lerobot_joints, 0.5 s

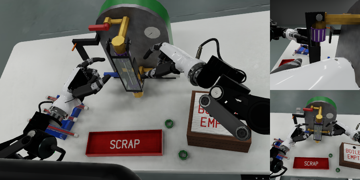R joints 43 -38 30 99 -60 -7 -13, 431 -59 180, 1 98 -17, 100 -1 0, 53, tips -42 115 191, -42 184 204, -49 122 151, -69 128 142, -89 134 133. L joints -15 17 -41 -101 51 30 -9, 415 44 200, 41 -84 36, 91 41 -7, 60, tips 37 82 198, 40 174 210, 44 111 154, 66 116 149, 87 119 142. Camera 6 -209 714, 53 25 -81, 13 -97 -22
{"right_j1.pos": 42.9, "right_j2.pos": -37.9, "right_j3.pos": 30.3, "right_j4.pos": 99.0, "right_j5.pos": -60.2, "right_j6.pos": -7.1, "right_j7.pos": -12.7, "right_grip.pos": 55, "right_thumb_x.pos": -42.4, "right_thumb_y.pos": 114.9, "right_thumb_z.pos": 190.6, "right_index_x.pos": -42.3, "right_index_y.pos": 183.6, "right_index_z.pos": 204.3, "right_middle_x.pos": -49.2, "right_middle_y.pos": 121.9, "right_middle_z.pos": 151.4, "right_ring_x.pos": -68.9, "right_ring_y.pos": 127.9, "right_ring_z.pos": 141.6, "right_little_x.pos": -88.6, "right_little_y.pos": 134.4, "right_little_z.pos": 132.5, "left_j1.pos": -14.6, "left_j2.pos": 17.3, "left_j3.pos": -40.7, "left_j4.pos": -101.2, "left_j5.pos": 50.6, "left_j6.pos": 29.8, "left_j7.pos": -8.7, "left_grip.pos": 59, "left_thumb_x.pos": 36.8, "left_thumb_y.pos": 82.4, "left_thumb_z.pos": 197.9, "left_index_x.pos": 39.8, "left_index_y.pos": 173.6, "left_index_z.pos": 209.7, "left_middle_x.pos": 43.6, "left_middle_y.pos": 111.2, "left_middle_z.pos": 154.5, "left_ring_x.pos": 65.5, "left_ring_y.pos": 115.5, "left_ring_z.pos": 148.5, "left_little_x.pos": 86.9, "left_little_y.pos": 118.6, "left_little_z.pos": 142.1}

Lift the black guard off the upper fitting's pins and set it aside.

{"right_j1.pos": 43.5, "right_j2.pos": -36.1, "right_j3.pos": 29.9, "right_j4.pos": 99.0, "right_j5.pos": -61.0, "right_j6.pos": -8.0, "right_j7.pos": -14.0, "right_grip.pos": 53, "right_thumb_x.pos": -42.4, "right_thumb_y.pos": 114.8, "right_thumb_z.pos": 190.6, "right_index_x.pos": -42.3, "right_index_y.pos": 183.7, "right_index_z.pos": 204.3, "right_middle_x.pos": -49.2, "right_middle_y.pos": 121.9, "right_middle_z.pos": 151.4, "right_ring_x.pos": -68.9, "right_ring_y.pos": 127.9, "right_ring_z.pos": 141.6, "right_little_x.pos": -88.6, "right_little_y.pos": 134.4, "right_little_z.pos": 132.5, "left_j1.pos": -14.6, "left_j2.pos": 17.3, "left_j3.pos": -40.7, "left_j4.pos": -101.2, "left_j5.pos": 50.6, "left_j6.pos": 29.7, "left_j7.pos": -8.7, "left_grip.pos": 56, "left_thumb_x.pos": 36.8, "left_thumb_y.pos": 82.2, "left_thumb_z.pos": 197.9, "left_index_x.pos": 39.8, "left_index_y.pos": 173.7, "left_index_z.pos": 209.7, "left_middle_x.pos": 43.6, "left_middle_y.pos": 111.2, "left_middle_z.pos": 154.5, "left_ring_x.pos": 65.5, "left_ring_y.pos": 115.5, "left_ring_z.pos": 148.5, "left_little_x.pos": 86.9, "left_little_y.pos": 118.6, "left_little_z.pos": 142.1}
